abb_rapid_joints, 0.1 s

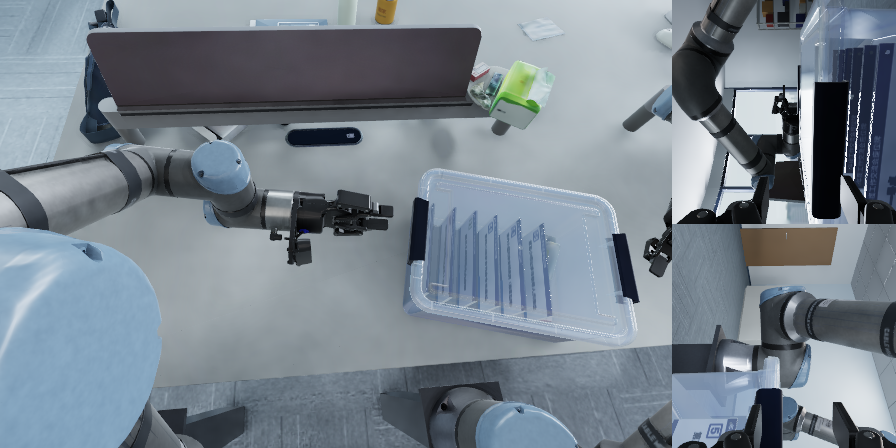R joints -131 -141 -62 -157 94 -270, 246 -670 193, -71 70 0, 0 0 100, 52. L joints -100 -112 -113 -134 -2 -91, 372 -164 194, -13 -99 0, 0 0 -100, 52. Camera 107 -30 757, 41 -7 -91, -7 -100 4
T_ROB_R: MoveAbsJ [-131.0,-141.4,-62.0,-156.7,93.9,-270.4], vmax, fine, tool0;
T_ROB_R: g_MoveTo 51.6;
T_ROB_L: MoveAbsJ [-99.7,-112.2,-113.3,-134.1,-2.0,-90.6], vmax, fine, tool0;
T_ROB_L: g_MoveTo 52.2;

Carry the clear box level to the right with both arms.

Stop;
